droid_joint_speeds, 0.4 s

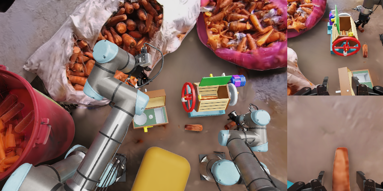R joints -94 -78 -152 -39 90 -121, 254 -446 16, 0 0 -100, -89 -46 0, 63. L joints 61 -99 98 -107 -115 -127, 441 75 396, 3 -50 -86, -100 -7 0, 48. Camera 136 112 1256, 24 -1 -97, -2 -100 1

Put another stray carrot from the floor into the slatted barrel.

[0.00, 0.00, 0.00, 0.00, 0.00, 0.00, 0.76, 0.00, 0.00, 0.00, 0.00, 0.00, 0.00, 0.45]
